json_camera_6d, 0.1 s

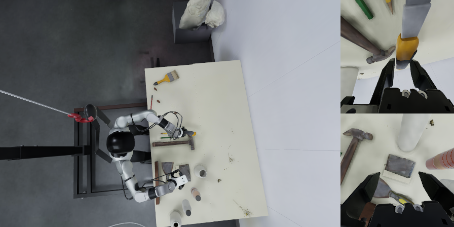R 70 425 1184, 50 -7 86, 41 90 -16, 81. L 112 138 1292, 56 9 82, 22 -98 -4, 30. Camera 1360, 1 -19 -98
{"right": {"position": [0.070, 0.425, 1.184], "rotation": [0.761, -0.436, -0.481, 0.411, 0.897, -0.163], "gripper": 0.081}, "left": {"position": [0.112, 0.138, 1.292], "rotation": [-0.798, -0.199, 0.569, 0.217, -0.976, -0.037], "gripper": 0.030}}

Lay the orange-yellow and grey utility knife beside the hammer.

{"right": {"position": [0.070, 0.425, 1.184], "rotation": [0.761, -0.436, -0.480, 0.411, 0.897, -0.164], "gripper": 0.082}, "left": {"position": [0.097, 0.178, 1.277], "rotation": [-0.811, -0.155, 0.565, 0.173, -0.985, -0.021], "gripper": 0.000}}
